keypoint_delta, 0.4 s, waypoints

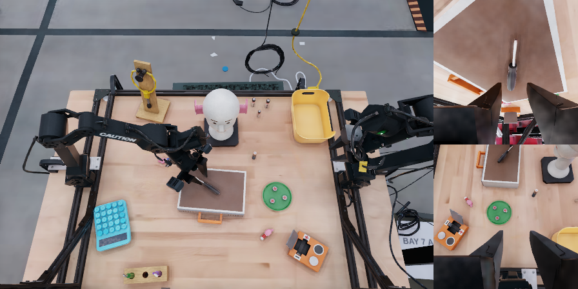R 307 741 301, -54 84 0, 2 1 100, 30. L -62 943 294, 47 82 -32, 57 0 82, 27. Camera 1031, -1 91 40, 100 1 0

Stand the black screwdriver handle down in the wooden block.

R500500500501500500501500500 L523530485502499503498498495
